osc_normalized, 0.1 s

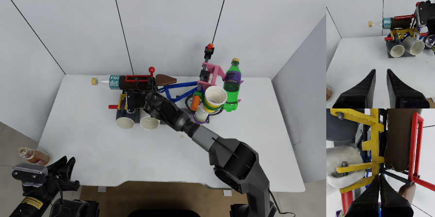R 409 61 234, 65 16 -74, 75 3 66, 0. L 128 289 292, 87 -12 -47, -13 -99 2, 19. Camera 1 -6 850, 49 2 -87, 3 -100 -1

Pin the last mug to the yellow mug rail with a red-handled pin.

[0.000, 0.000, 0.000, 0.000, 0.000, 0.000, 1.00, 0.000, 0.000, 0.000, 0.000, 0.000, 0.000, 0.62]
